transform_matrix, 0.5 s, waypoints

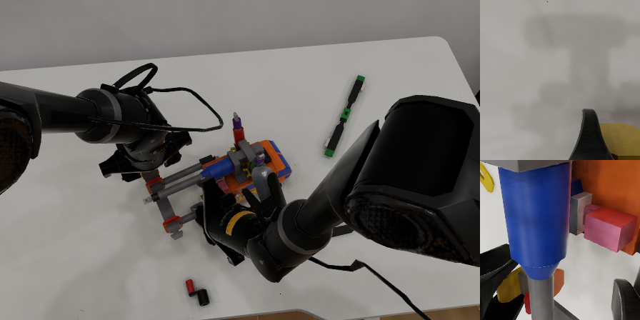R 313 53 68, 57 45 -68, -66 -25 -71, 12. L 404 134 84, 27 8 -96, 33 -95 1, 44. Camera 19 24 718, 51 -6 -86, -11 -99 0
right matrix: 0.493 -0.656 0.571 0.313 -0.856 -0.249 0.453 0.053 -0.155 -0.712 -0.685 0.068; gripper: 0.012
left matrix: 0.905 0.326 0.274 0.404 0.316 -0.945 0.082 0.134 0.286 0.013 -0.958 0.084; gripper: 0.044

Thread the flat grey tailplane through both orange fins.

right matrix: 0.495 -0.655 0.571 0.313 -0.854 -0.245 0.459 0.053 -0.161 -0.714 -0.681 0.068; gripper: 0.003
left matrix: 0.928 0.329 0.173 0.417 0.323 -0.944 0.065 0.144 0.185 -0.004 -0.983 0.085; gripper: 0.045
